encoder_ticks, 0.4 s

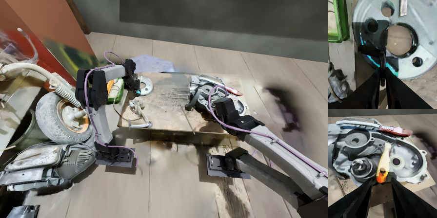R joints 30 52 31 -33 31 35, 247 -268 134, 70 -20 -69, -27 -96 1, 38. L joints -5 122 87 -45 -2 -11, 439 275 34, 19 1 -98, 11 -99 1, 11. Camera -81 -17 720, 48 9 -87, 9 -99 -5
2391,2637,2395,1675,2406,2449,38,1989,3431,3040,1540,2030,1919,11

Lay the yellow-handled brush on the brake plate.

2384,2656,2373,1716,2395,2438,38,1993,3404,3008,1633,2003,1912,0
